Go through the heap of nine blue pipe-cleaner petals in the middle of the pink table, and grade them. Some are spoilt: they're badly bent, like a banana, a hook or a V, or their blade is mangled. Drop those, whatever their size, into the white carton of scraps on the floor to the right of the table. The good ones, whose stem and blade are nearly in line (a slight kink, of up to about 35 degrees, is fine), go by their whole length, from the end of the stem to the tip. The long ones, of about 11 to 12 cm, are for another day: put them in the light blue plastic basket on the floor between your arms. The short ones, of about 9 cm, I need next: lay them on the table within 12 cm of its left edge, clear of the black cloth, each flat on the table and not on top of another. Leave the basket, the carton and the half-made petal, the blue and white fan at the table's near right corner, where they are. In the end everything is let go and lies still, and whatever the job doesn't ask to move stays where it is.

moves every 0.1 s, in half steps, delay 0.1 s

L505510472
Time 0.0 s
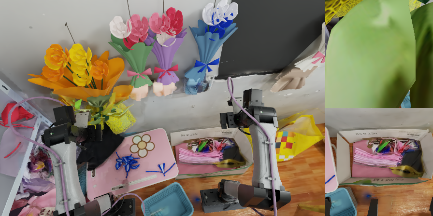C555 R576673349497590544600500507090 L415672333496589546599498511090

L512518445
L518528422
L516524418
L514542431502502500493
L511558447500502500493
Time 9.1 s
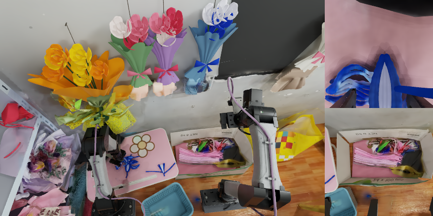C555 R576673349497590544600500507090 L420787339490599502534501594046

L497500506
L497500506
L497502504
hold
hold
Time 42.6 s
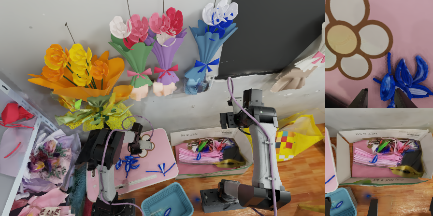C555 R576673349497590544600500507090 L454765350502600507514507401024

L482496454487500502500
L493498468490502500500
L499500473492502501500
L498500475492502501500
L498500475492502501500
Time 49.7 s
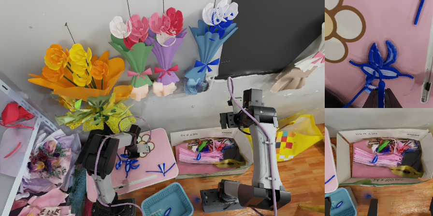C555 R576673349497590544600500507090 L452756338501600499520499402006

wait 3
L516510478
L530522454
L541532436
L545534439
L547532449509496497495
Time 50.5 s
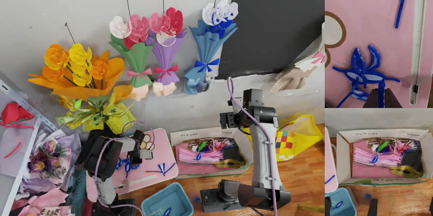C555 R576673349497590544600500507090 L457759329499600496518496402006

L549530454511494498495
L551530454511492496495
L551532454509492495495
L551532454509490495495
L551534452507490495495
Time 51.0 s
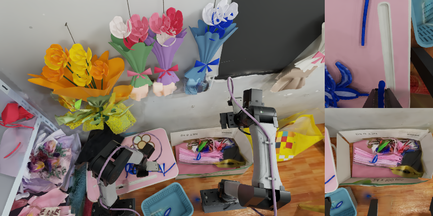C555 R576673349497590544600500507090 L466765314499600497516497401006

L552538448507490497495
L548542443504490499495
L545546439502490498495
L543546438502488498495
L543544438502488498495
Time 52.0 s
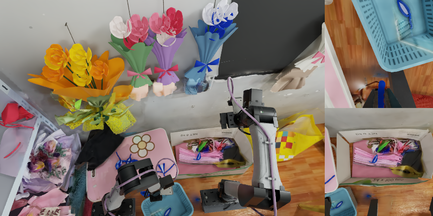C555 R576673349497590544600500507090 L485778286499600499514500401006

L554550446503486496495
L548558447501488496495
L540570456500488498495
L535580461500490498495
L529572475502490498495
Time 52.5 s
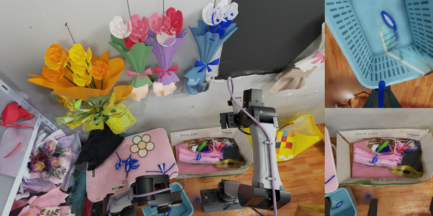C555 R576673349497590544600500507090 L494787274500600500516500401006

L521576483503492496495
L517584493503494496495
L513596496502494498495
L510602502
L508600503
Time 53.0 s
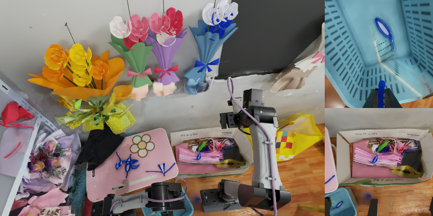C555 R576673349497590544600500507090 L498803271499600500519500402006

L507600505
L503600507
L501602508
L497602508
L495602507
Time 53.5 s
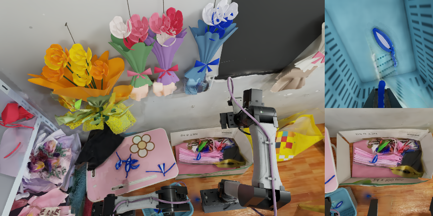C555 R576673349497590544600500507090 L501821271501600500520500402006

L491602507
L488602508
L486598508
L483590507
L478578508
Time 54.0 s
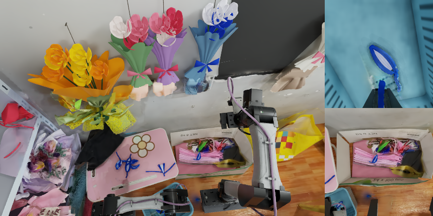C555 R576673349497590544600500507090 L504839271502600500520499402006

L474566508
L470556507
L466550508501500506495
L464544508501500506495
L462540508501500506495
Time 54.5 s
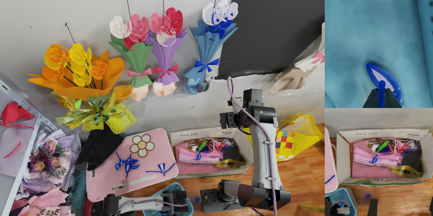C555 R576673349497590544600500507090 L506849271504600500520499402006

L462538506501502508495
L464538506501502506495
L466538506501502506495
L462534506501500508495
L462528506501500508495
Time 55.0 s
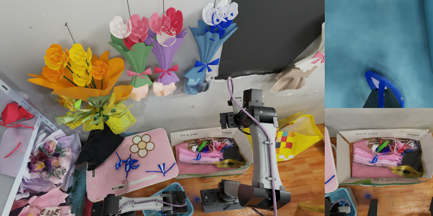C555 R576673349497590544600500507090 L506853271504600500520499402005

L461524505501500508495
L462520506501500506495
L461520505501500506495
L462520506501500506495
L461520505501500506495
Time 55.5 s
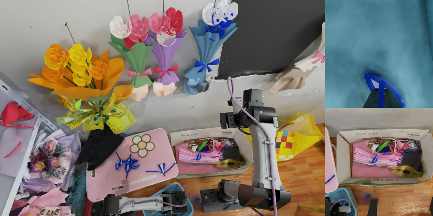C555 R576673349497590544600500507090 L506854271504600500520499402005

L466518506
L483510505
hold
L510498502
L510498500
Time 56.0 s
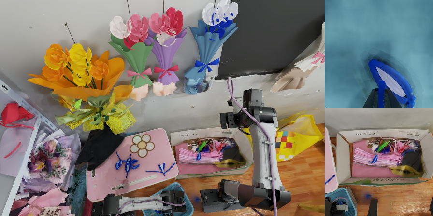C555 R576673349497590544600500507090 L500856272500600500520500402005

L508498501
L506498501
L506498501
L506498501
L504498501
L504498501
L504498501
L504498501
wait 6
L504498501500500500514
L502498500500500500514
L502498500500500500511
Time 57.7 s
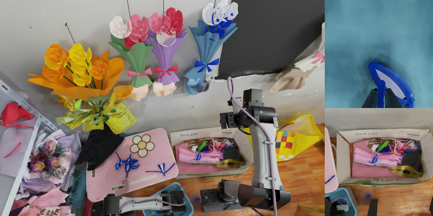C555 R576673349497590544600500507090 L501856272501600500520500402007

hold
hold
hold
L502478500
L502458500
L502412498
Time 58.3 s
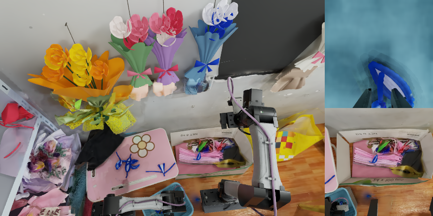C555 R576673349497590544600500507090 L501855272500600500520500402018

L503378496
L503358494
L509356493501500492500
L506360491501500492500
L502360490501500494500
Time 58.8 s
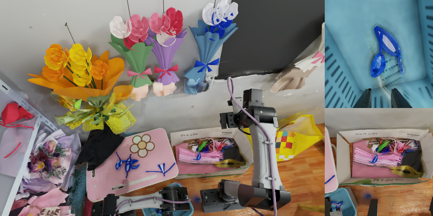C555 R576673349497590544600500507090 L498832272498600500520500402018

L496360489
L490360488
L477362494
L466362498
L451382516499498506500
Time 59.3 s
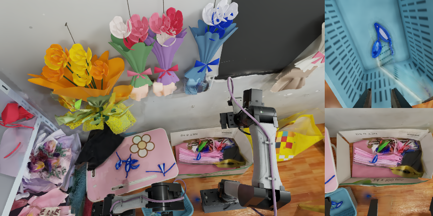C555 R576673349497590544600500507090 L499798271504600500519499402018

L438402532498498510500
L425436548500496512500
L419456555498498512500
L421472555498502510500
L427480558499504508500
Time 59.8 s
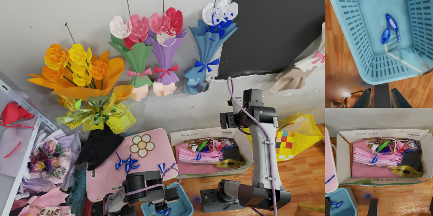C555 R576673349497590544600500507090 L490779279504600501525500403018

L435484560499506506500
L439484560499508504500
L439484560499510504505
L439484560499510504505
L439484560497510504500
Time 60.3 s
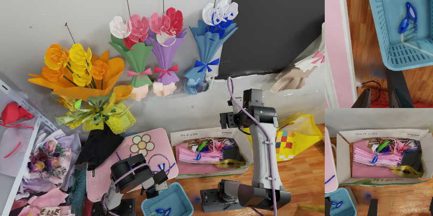C555 R576673349497590544600500507090 L478775294503600501529500404021

L437484558497510504500
L438484556497512504500
L439484557497512504500
L443484557497512504500
L447484562498512502500
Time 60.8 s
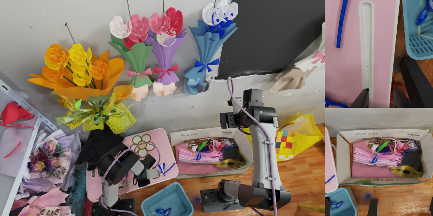C555 R576673349497590544600500507090 L465772307502600501531500405022

L449482562498512502500
L447482562496510501500
L447482560496510501505
L447482560496510501505
L448484556496510501500
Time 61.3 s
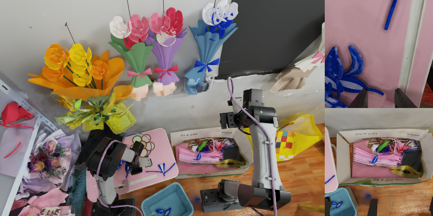C555 R576673349497590544600500507090 L454768323502600503532502405025

L446486554494508501500
L465494528491508503500
L468500521489508502500
L469504513487508502500
L469506517488504500500
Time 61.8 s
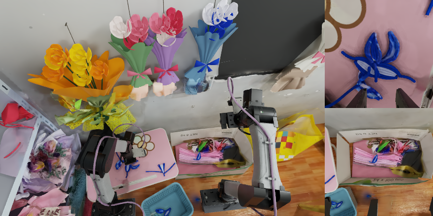C555 R576673349497590544600500507090 L445764335501600505530504405027

L476506512490502500500
L483508507490504500500
L487510502490504500500
L485510505490502498500
L485510505492502499500
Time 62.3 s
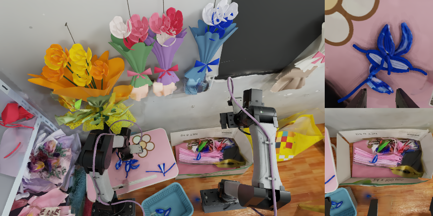C555 R576673349497590544600500507090 L440762340500600504530503405027

L487510504492502499500
L491510503492502499500
L491510503492502499500
L491510505492502499500
L494512499492500499500
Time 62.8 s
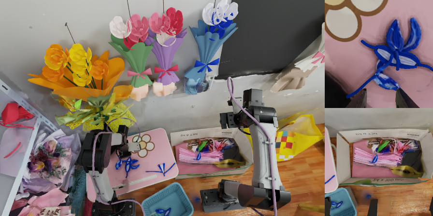C555 R576673349497590544600500507090 L438762343500600504530503405027

L499514494492500499500
L502514490492502499500
L502514490492502499500
L502516490492502499500
L501516492492500499500
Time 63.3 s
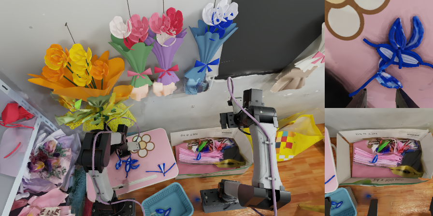C555 R576673349497590544600500507090 L437761344500600503530503405027

L501512492494500499500
L503506496
hold
hold
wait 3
L517524495500494498511
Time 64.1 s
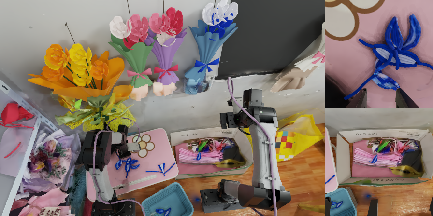C555 R576673349497590544600500507090 L437763343500600500530500404027

L532548489500488498511
L543572485500484498513
L548580482502482498508
L534556492504484499500
L520548503508488499500
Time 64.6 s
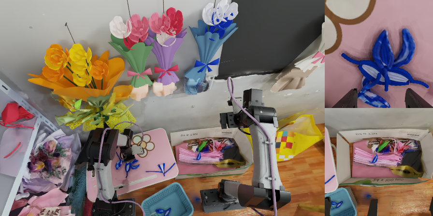C555 R576673349497590544600500507090 L442774339500600496534497406044

L510544512509492497500
L509544508506494499500
L506532503504496499500
L507516509506496499500
L508512514509498497500
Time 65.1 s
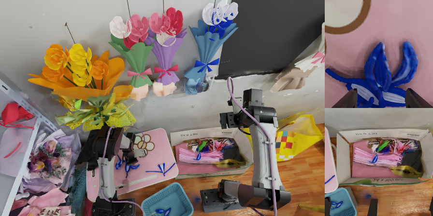C555 R576673349497590544600500507090 L443782338500600497538497408044

L507520509506498499500
L506524503
L506524503
L507518505
L507516509506498499500
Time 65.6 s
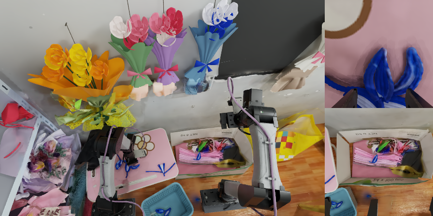C555 R576673349497590544600500507090 L443786338500600497538498408044

L507514507506500499500
L507514507
L505514505
L505514505
L505510505
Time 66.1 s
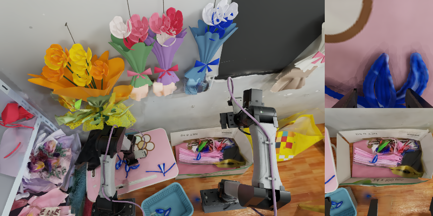C555 R576673349497590544600500507090 L443788338500600498538498408044

L505506505
L505502505
L505502505
L506502503
L506502503
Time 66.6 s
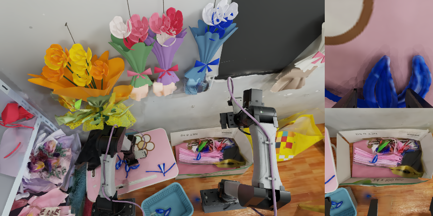C555 R576673349497590544600500507090 L443789339500600499538499408044

L506502501
hold
hold
L499500496
L499500494
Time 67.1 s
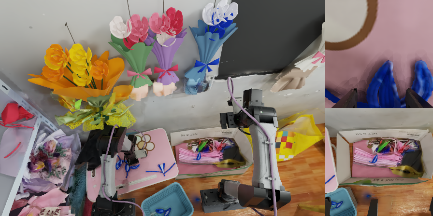C555 R576673349497590544600500507090 L444789340500600501538501408044

L499500494
L499500494
hold
hold
hold
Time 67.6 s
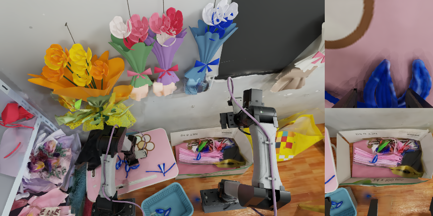C555 R576673349497590544600500507090 L444789339500600500538500408044

hold
L500500502500500500460
L500500502500500500460
L500500500500500500470
L500500500500500500470
L500500502500500500470
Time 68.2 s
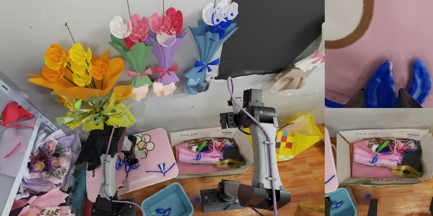C555 R576673349497590544600500507090 L444789339500600500538500408030

L500492500
L500486500
L500456500
L500426502
L495394505
L492378509
L479366492
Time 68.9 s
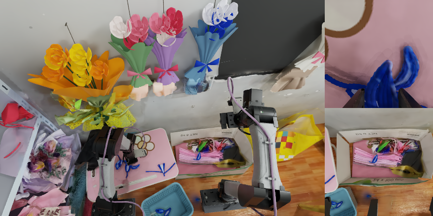C555 R576673349497590544600500507090 L444782338500600500538499408030

L466360474
L463384467494500501490
L469412468492502501490
L483456469490504500490
L490480474490504500490
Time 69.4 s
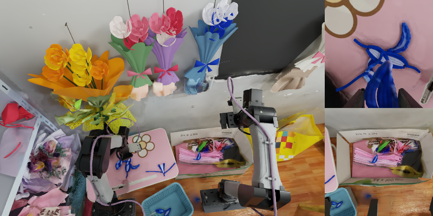C555 R576673349497590544600500507090 L440758338501600503540502408030

L494486489
L494486497
L495486503
L495486505
L497486506
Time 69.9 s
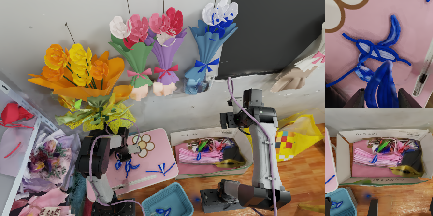C555 R576673349497590544600500507090 L439758335501600498539498408030

L499488508
L499492506
L499496504
hold
L501498504
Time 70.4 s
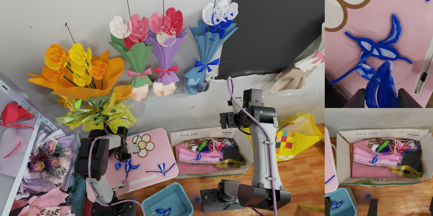C555 R576673349497590544600500507090 L438756335501600499538499408030

L501498504
L501498504
L501498504
L501498504
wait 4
L479510482502498498490
L458520462503496496490
L441530443503492494490
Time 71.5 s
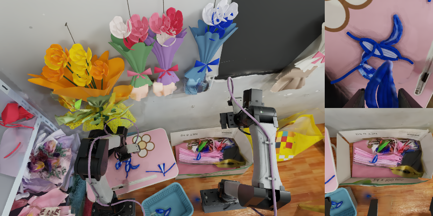C555 R576673349497590544600500507090 L437756335501600500539500408030

L438534438503494492490
L440534445507496493490
L443534452510500492490
L443534454510500492490
L443534454510502492490
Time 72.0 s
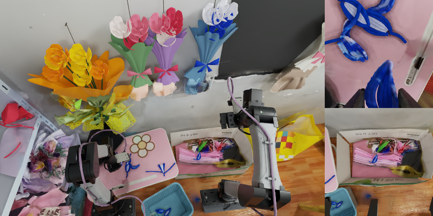C555 R576673349497590544600500507090 L423761322506600501548498412030

L443534452509502493490
L444536446507502493476
L447538442506504491476
L450542439504504490476
L452544435504506489490
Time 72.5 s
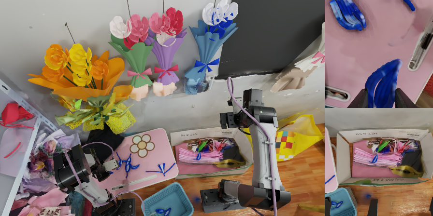C555 R576673349497590544600500507090 L409766312509599507554501416025

L457542434504506489490
L459544434504506489490
L460546438504506489490
L464554449504506489490
L470560460506508491490
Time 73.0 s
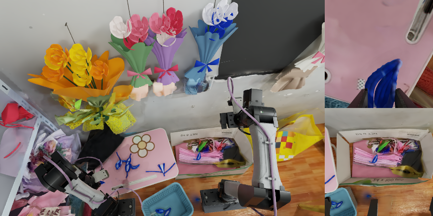C555 R576673349497590544600500507090 L398772300513599509559499419025

L488548474505508493490
L503548482503510494490
L508546489503508494490
L510550490501506494490
L512542488501504494490
